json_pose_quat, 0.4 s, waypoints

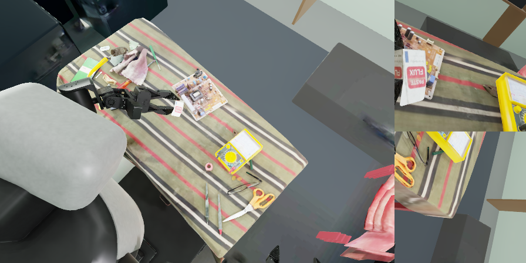R 276 -438 214, 76 31 -57, 39 -92 1, 92. L 429 148 86, 66 -56 -50, -71 -24 -66, 31. Camera 151 -199 946, 27 23 -94, 65 -76 0
{"right": {"position": [0.276, -0.438, 0.214], "rotation": [0.086, -0.867, -0.178, -0.457], "gripper": 0.092}, "left": {"position": [0.429, 0.148, 0.086], "rotation": [0.044, -0.612, 0.614, -0.496], "gripper": 0.031}}

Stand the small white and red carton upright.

{"left": {"position": [0.378, 0.177, 0.046], "rotation": [-0.121, -0.766, 0.416, -0.476], "gripper": 0.028}}
